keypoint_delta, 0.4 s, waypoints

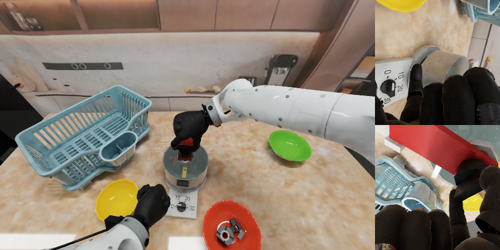R -9 439 324, -4 98 -21, 98 0 -17, 43, tips -12 -126 189, -11 -173 188, -10 -141 106, 3 -138 95, 18 -131 88. L -123 502 163, -35 92 20, 51 0 86, 64, tips -26 116 187, -20 195 186, -14 141 92, 4 140 85, 17 139 82. Camera 615, 0 71 70, 100 0 0

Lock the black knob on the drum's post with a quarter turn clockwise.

R510500495508501516461501498t500500500i500500500l500500500 L500500500502500504498500496t501500500i501499500m500500500
